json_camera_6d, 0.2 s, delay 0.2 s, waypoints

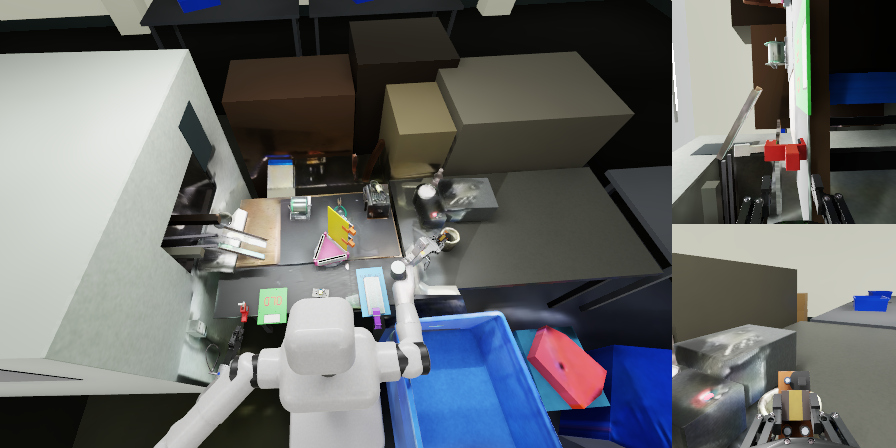R 476 69 1347, 82 -53 21, 56 69 -45, 26. L -410 457 1264, 19 -83 52, 2 53 85, 40. Camera 1330, -2 -53 -85
{"right": {"position": [0.476, 0.069, 1.347], "rotation": [-0.096, -0.489, -0.867, 0.562, 0.692, -0.453], "gripper": 0.026}, "left": {"position": [-0.410, 0.457, 1.264], "rotation": [0.982, 0.152, -0.114, 0.016, 0.533, 0.846], "gripper": 0.040}}

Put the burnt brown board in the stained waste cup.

{"right": {"position": [0.505, 0.051, 1.354], "rotation": [-0.107, -0.482, -0.869, 0.564, 0.691, -0.453], "gripper": 0.000}, "left": {"position": [-0.410, 0.457, 1.264], "rotation": [0.982, 0.152, -0.117, 0.017, 0.537, 0.844], "gripper": 0.040}}
